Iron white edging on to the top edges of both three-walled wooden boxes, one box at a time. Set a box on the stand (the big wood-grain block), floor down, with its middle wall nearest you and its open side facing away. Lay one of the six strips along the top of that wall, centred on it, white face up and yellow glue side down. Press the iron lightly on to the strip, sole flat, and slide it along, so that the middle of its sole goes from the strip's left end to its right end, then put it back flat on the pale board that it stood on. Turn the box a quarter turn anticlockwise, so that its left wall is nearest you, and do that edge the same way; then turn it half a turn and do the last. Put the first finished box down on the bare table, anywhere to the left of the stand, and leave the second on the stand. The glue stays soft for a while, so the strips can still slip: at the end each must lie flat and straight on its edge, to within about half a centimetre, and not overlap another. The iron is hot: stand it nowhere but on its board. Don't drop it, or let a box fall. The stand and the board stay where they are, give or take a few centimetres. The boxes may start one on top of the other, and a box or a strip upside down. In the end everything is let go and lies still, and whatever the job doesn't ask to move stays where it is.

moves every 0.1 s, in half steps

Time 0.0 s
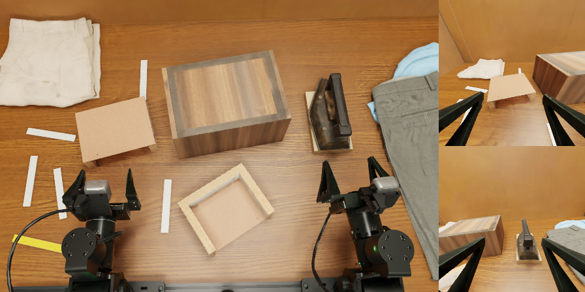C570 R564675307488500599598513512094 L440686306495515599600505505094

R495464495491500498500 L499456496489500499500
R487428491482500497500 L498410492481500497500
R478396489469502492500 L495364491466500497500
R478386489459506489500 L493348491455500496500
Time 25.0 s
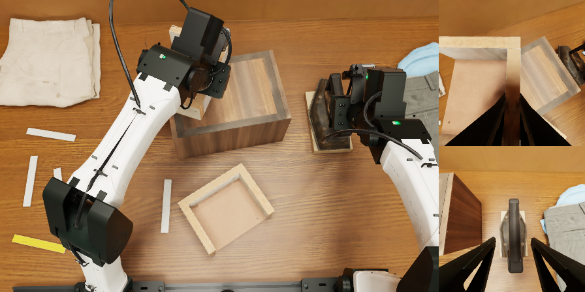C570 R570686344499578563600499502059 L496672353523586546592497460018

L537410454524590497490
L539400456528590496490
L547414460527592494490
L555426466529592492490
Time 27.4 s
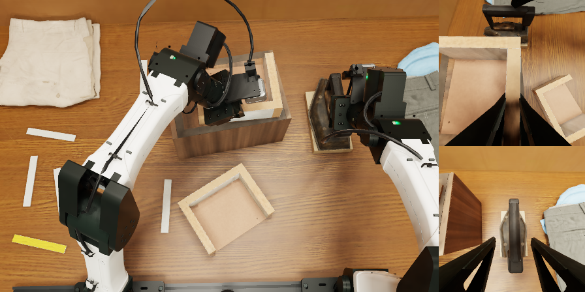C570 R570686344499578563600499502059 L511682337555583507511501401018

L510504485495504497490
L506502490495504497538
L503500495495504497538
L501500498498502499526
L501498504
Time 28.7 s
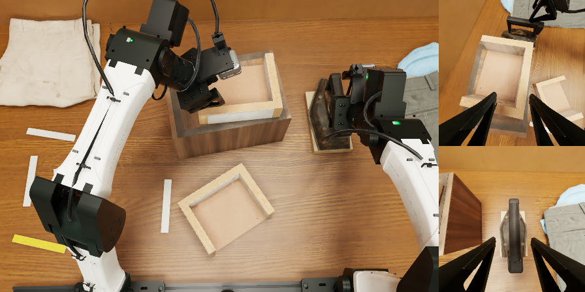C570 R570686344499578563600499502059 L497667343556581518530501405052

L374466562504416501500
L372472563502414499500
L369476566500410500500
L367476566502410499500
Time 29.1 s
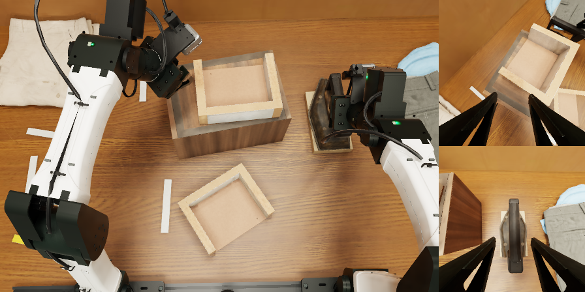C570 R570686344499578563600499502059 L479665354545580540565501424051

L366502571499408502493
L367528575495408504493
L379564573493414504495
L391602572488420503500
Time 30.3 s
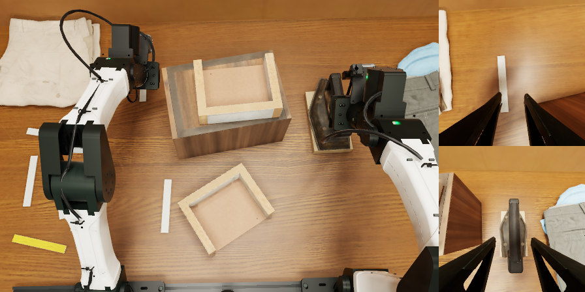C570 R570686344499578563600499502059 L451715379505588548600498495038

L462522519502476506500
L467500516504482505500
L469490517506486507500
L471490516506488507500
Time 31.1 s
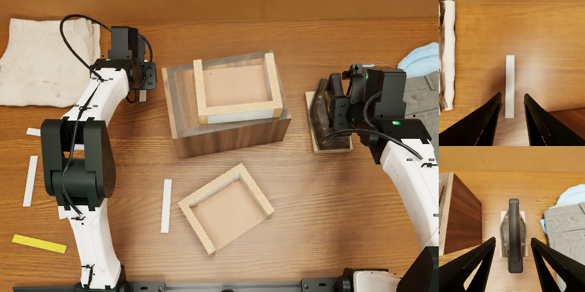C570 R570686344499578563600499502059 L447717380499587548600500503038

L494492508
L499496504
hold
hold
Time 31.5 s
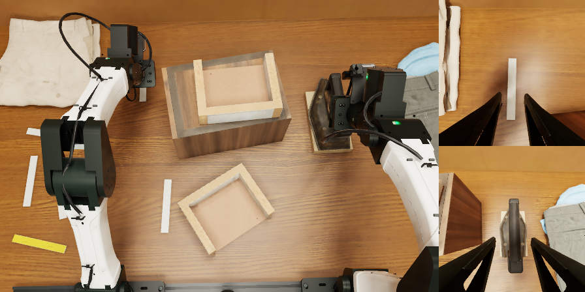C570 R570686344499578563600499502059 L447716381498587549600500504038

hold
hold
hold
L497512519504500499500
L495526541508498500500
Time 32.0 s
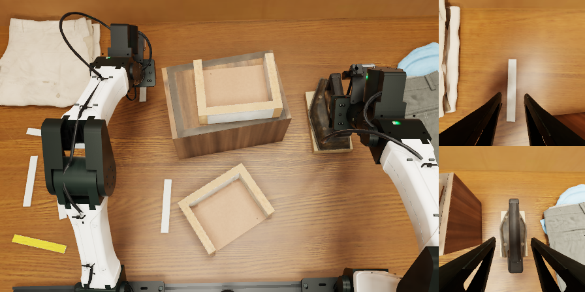C570 R570686344499578563600499502059 L446717383498586550600500504038

L495550526504500499500
L496568501496500499500
L497548490494500500500
L501530487
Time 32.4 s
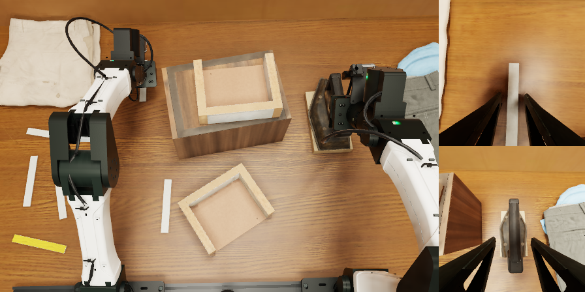C570 R570686344499578563600499502059 L446724386497586551600500505037

L501518489
L501514489
L501514489
L501514489
L501514489
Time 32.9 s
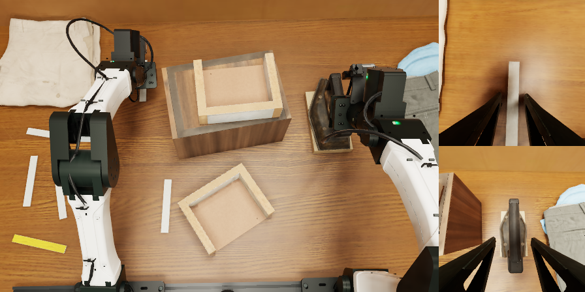C570 R570686344499578563600499502059 L446725385497587550600500505037

L502510491
L501504496
L501504496
L501504496
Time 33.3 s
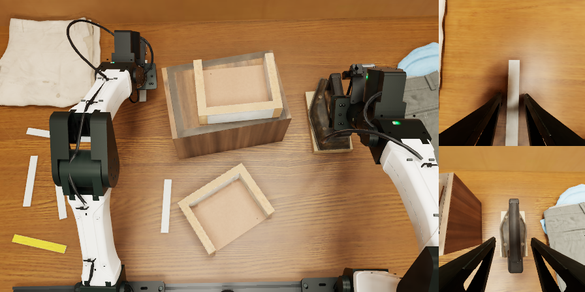C570 R570686344499578563600499502059 L446725385497587550600500505037

L501504496498500501473
L501504496498500501473
L505504496499502498488
L505504496498502499494
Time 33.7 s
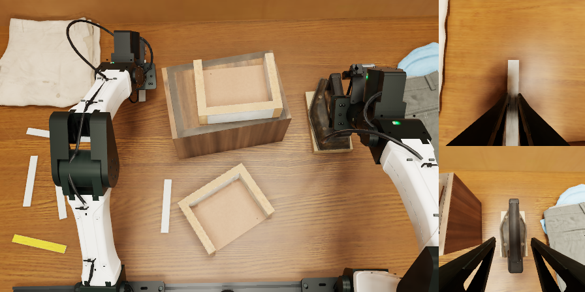C570 R570686344499578563600499502059 L445725385496587550600501505017

L505504495498502499494
L505504496498502499494
L505438511508502500490
L505372526518504499490
L516348498515520500504
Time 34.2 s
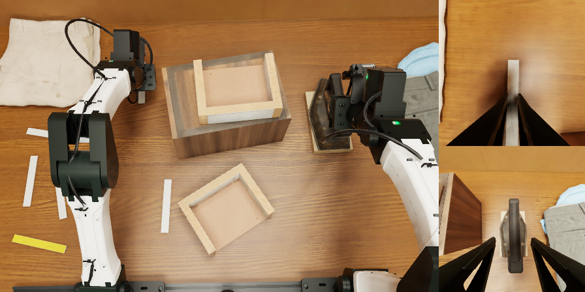C570 R570686344499578563600499502059 L445723382497589546600501504017

L526332476516536500500
L537308463523554500500
L544306450523566502500
L546294456528572503500
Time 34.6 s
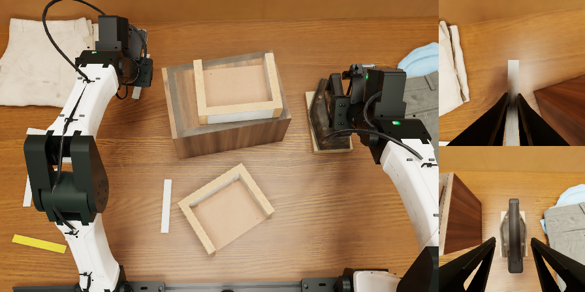C570 R570686344499578563600499502059 L451700374510588547598499481017

L545280462532576503500
L548278464536576502500
L549276459540578503500
L560300446536580502500
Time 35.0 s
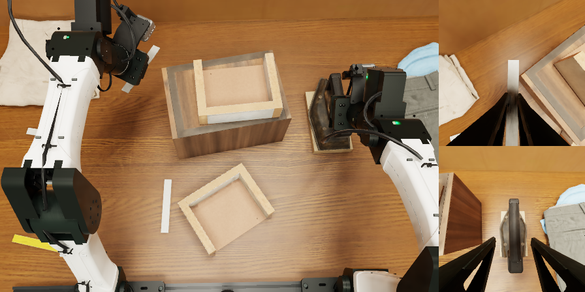C570 R570686344499578563600499502059 L457675363528586543585499447017

L571326441532582502500
L599358433530582502500
L623382426532580502500
L646446420519574501500
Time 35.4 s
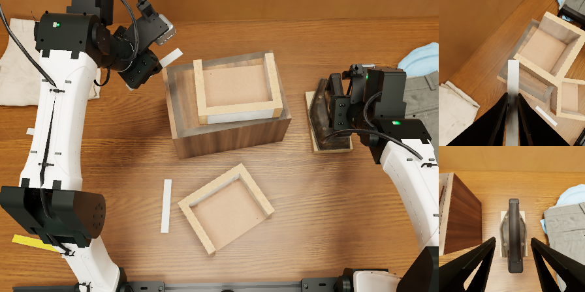C570 R570686344499578563600499502059 L471661352542585532559501419017

L649488417510566499500
L643512418502558501500
L642522427501554502500
L636518437502550499500
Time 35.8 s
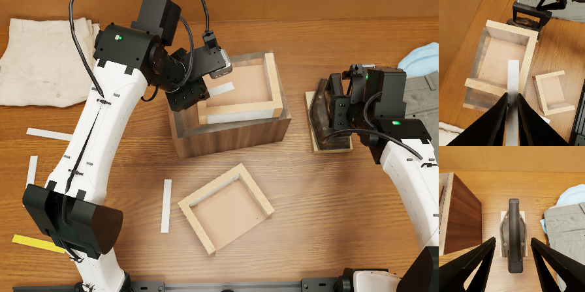C570 R570686344499578563600499502059 L495665338548586515531499405017

L629526443500546500500
L599524460500534500500
L572514474502526499500
L539496491505514496500
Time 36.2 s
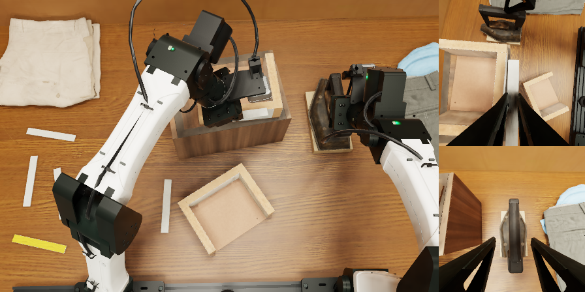C570 R570686344499578563600499502059 L510672330548588503514495401017

L521486500509508495500
L514480504509506493500
L513480503509506493500
L513480501507506494500
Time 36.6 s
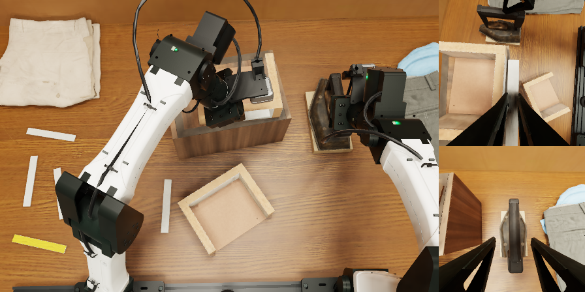C570 R570686344499578563600499502059 L511672330548588503513496401017

L513480501507506494500
L513480501507506496500
L511482501507504496500
L507482502505502496500
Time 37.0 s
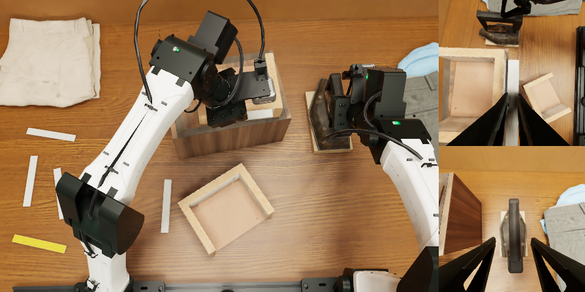C570 R570686344499578563600499502059 L512671330549587503511497401017

L503488503
L501490502
hold
hold
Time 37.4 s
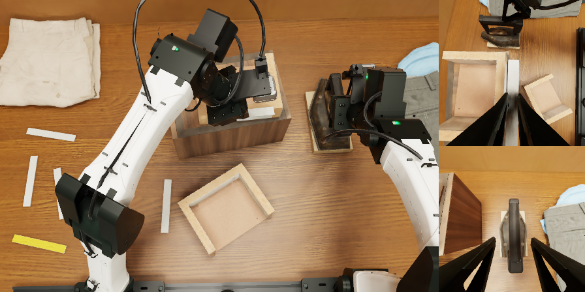C570 R570686344499578563600499502059 L513670331550587504510499401017

hold
R502518506 L500492523506500498500
R502536514 L503484547511500495500
R503558518 L502500551509500495500
R504578513492500500500 L497526542
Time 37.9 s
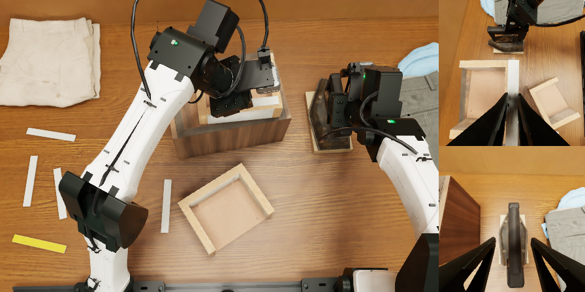C570 R570690348499576565600499502059 L515667335553585508509504400017

R505572509492500500500 L488554524493498504500
R504560505 L486568510490498507500
R504538499 L485558500490498507500
R503524495 L487544497490498507500
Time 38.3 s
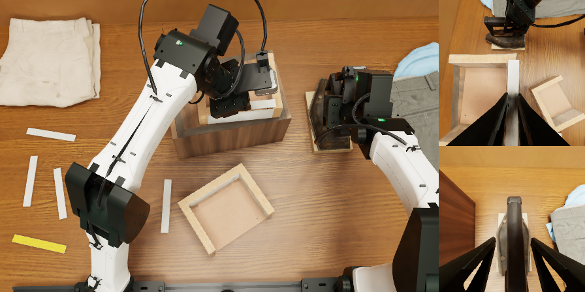C570 R570697350499577563600499502059 L514673337551586506509502400017

R502516493 L488524503495498504500
R502514493 L489522505495498504500
R502514493 L489522505495498504500
R504514493 L489522505495498504500
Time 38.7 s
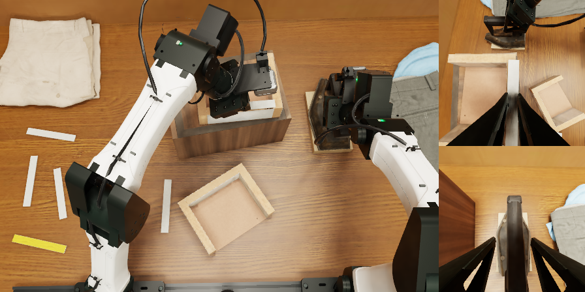C570 R570697349499578563600499502059 L514673337551586506509502400017

R503512495 L490522503495498504500
R501510498 L494518502
R499506498 L498512499
L498506501
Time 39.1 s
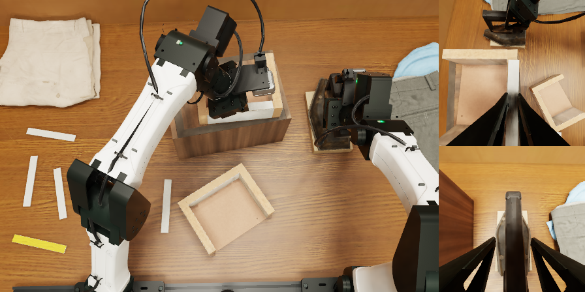C570 R570698349500578562600499502059 L513675337550586504509500400017

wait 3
L496500501
L494500502
L494500502
hold
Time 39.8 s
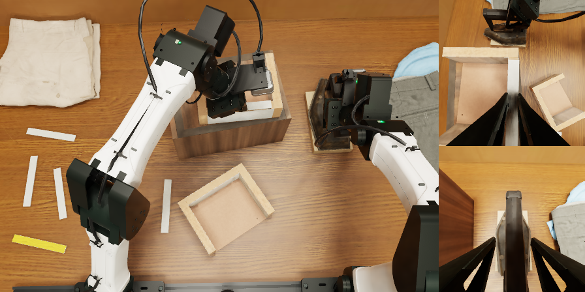C570 R570699349499578562600499502059 L512676337550587504510500400017

hold
hold
hold
L500500500500500500521
L500500500500500500521
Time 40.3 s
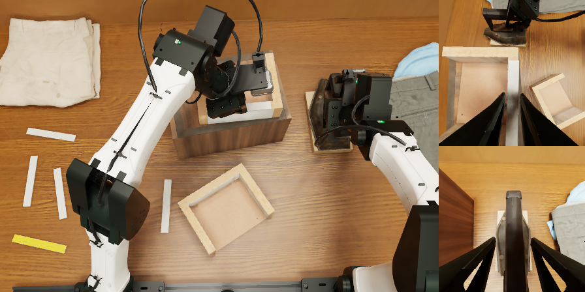C570 R570699349499578562600499502059 L512676337550587504510500400031

L500500500500500500511
hold
L500498500502500499500
L498498499505500496500
R500498500502500499460 L498506499
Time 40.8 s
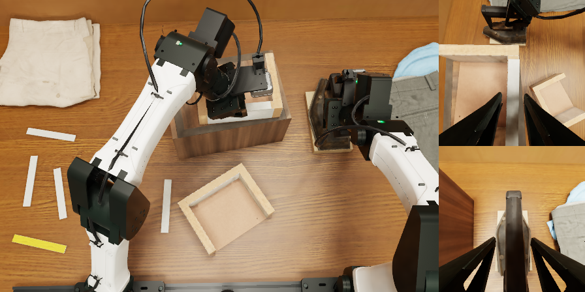C570 R570699349499578562600499502048 L512678337549587503509499400036

R500500500502500499460 L498502499
R500498500500500500463 L499482498507500496500
R498498499500498500474 L499470498509500495500
R498498501500498500474 L500466500509500495478
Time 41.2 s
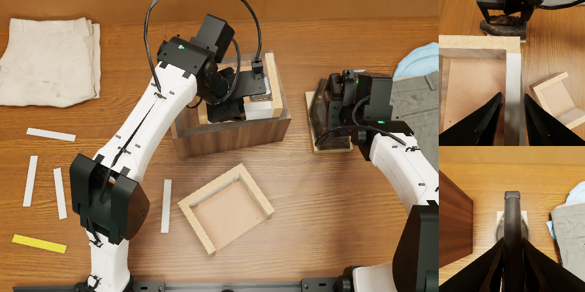C570 R571699349500578563600499502027 L512682337549587502510497400030

R498498499500498500474 L502466499509500495478
L502466499509500495490
L501466498509500495500
L501466498509500495500
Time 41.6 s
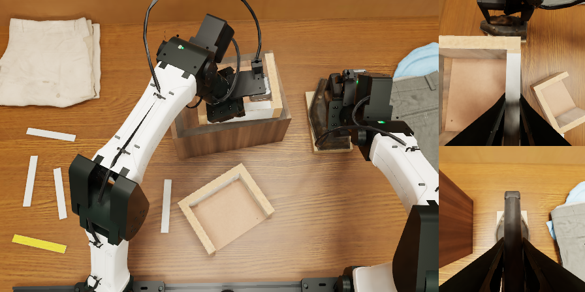C570 R571699349500578563600499502027 L511681337549587503510498400018

L502470499507500496500
L504476501507500494507
L504480501505500495500
R499438513510498499490 L504484501503500497529
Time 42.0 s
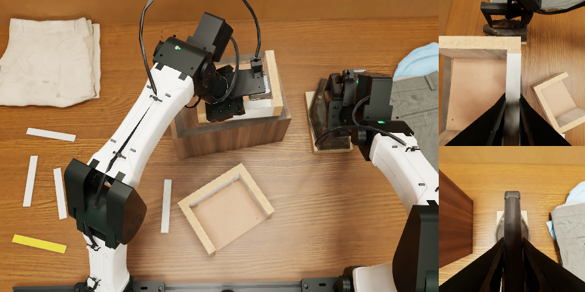C570 R571699349499578562600499502027 L511678337550587506510501400025

R498378523518498499490 L504490499501500498529
R499342525521500500490 L504500501499500498514
R500312535529502500490 L503514503
R489278543539504499490 L505484509498500501500
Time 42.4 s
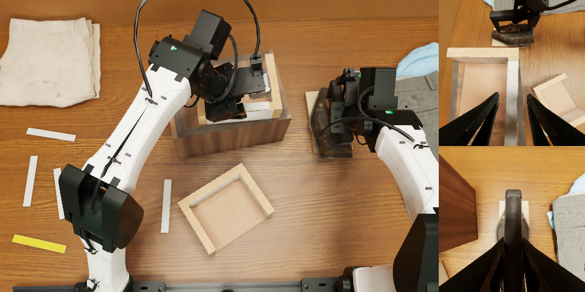C570 R570695343498586550600500504026 L512675337551585507509503400046

R478248546548504499490 L504450515502500499500
R461228544552504500490 L490426515502498499500
R450224537551506502490 L474430510498496501500
R447236527546508502490 L433472506497472503500
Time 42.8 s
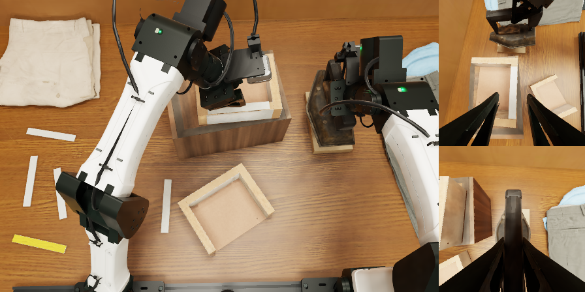C570 R562672343496586551600500508026 L509659337553584511512506401046

R448250521542512503490 L401510509497450503500
R451260518540514503490 L375532500491430507500
R453272519538516504490 L365524501493420506500
R436298510537512504490 L366526504493416506500
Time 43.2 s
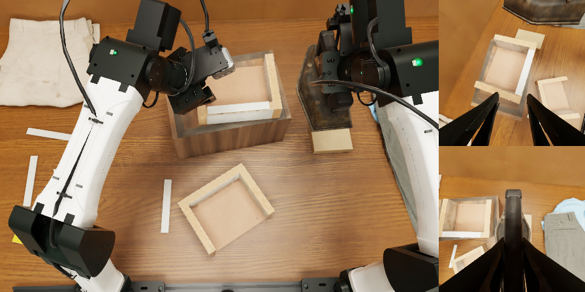C570 R551645342496585553600499510026 L492659339548582530542508410046

R419316500537508506490 L363536507491412505500
R392368493535502507490 L363546509489412505500
R376416489531498508490 L363550507491410505500
R376462481527498507490 L367558506491410505496
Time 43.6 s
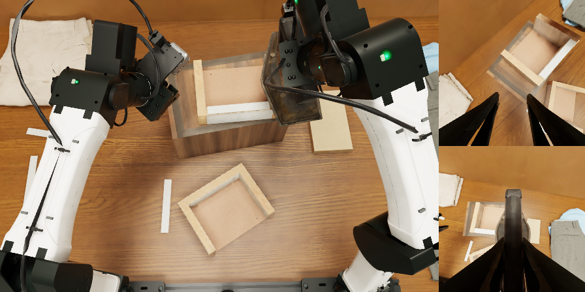C570 R530635338491583555598498520026 L472662340533582548576508435045

R383484475523498506490 L366562504492410502500
R386498480522498504490 L368572504492408500500
R389498481522500504490 L371580501492408500500
R393488490524500506490 L372586496490408501500
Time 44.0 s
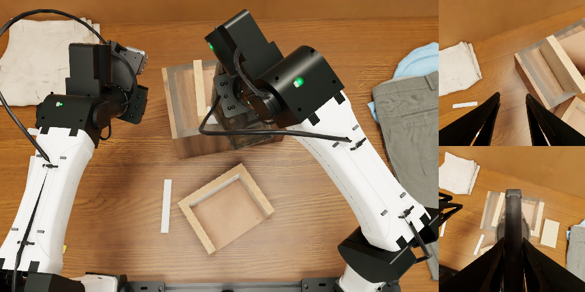C570 R506645331485585551595497532026 L454670342512581558596505473043

R396486498525502508490 L372586495492408500500
R427478506523506508490 L370596495490406501500
R453462511526510509490 L371606493487406499500
R487442520528514511490 L371606491487406499500
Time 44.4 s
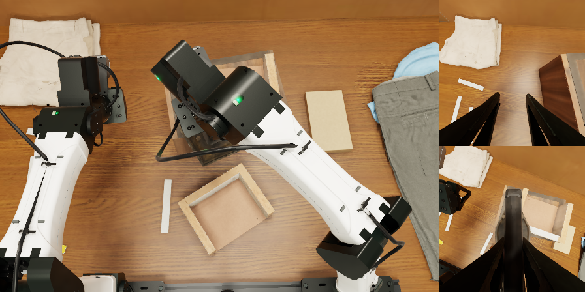C570 R491653327483586548592496539026 L437681344489581558599502516043

R503428526529516513490 L371612486485408500500
R512428528528516511490 L370598489490408501500
R511428526528516511490 L371584493496406501500
R511428526529516513490 L368574498499406502495
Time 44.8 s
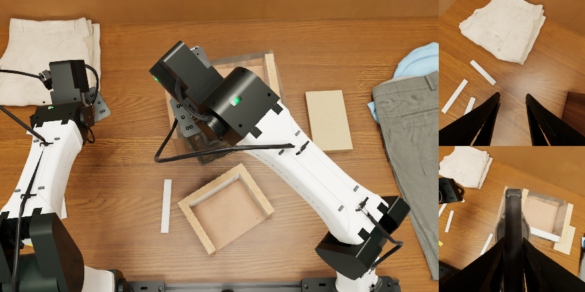C570 R491653328484586549592496538026 L419694345469583546583500556041

R511426526529516513490 L368562504502406501495
R510430522526514511490 L369558508505406503500
R514438513521510509490 L370560501505408505500
R512446507517506508490 L379566492501412504500
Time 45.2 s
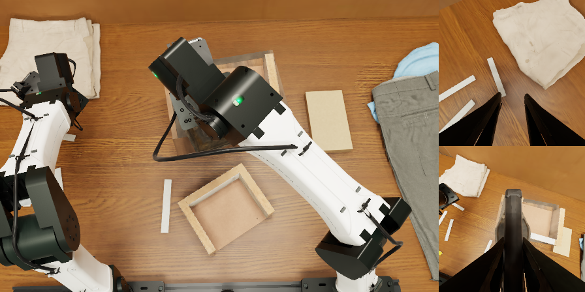C570 R491649331484582556594495533026 L400703348454583531551496586038

R509458502512504505490 L388568486499418504500
R508464498508500506490 L419568471493436504500
R505472495505500505490 L446570455487452504500
R505484495 L468552459487468506500
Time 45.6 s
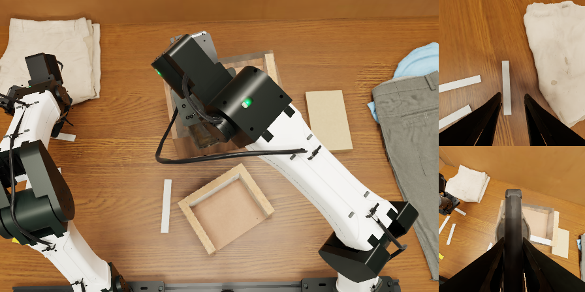C570 R492644331483578560595497532026 L390712345450585515524497597038

L476534474490480507500
R498506499 L480520481492488508500
R498510499 L482520482490490509500
R498508501 L482520480490492509500
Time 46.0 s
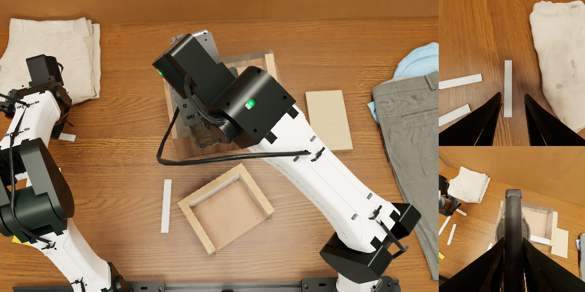C570 R492643331483578560595496532026 L390713344449585513520497598038

R496508501 L482520482490492507500
R496508501 L485518483490494507500
R496508501 L490512488493496504500
R496508501 L495502495
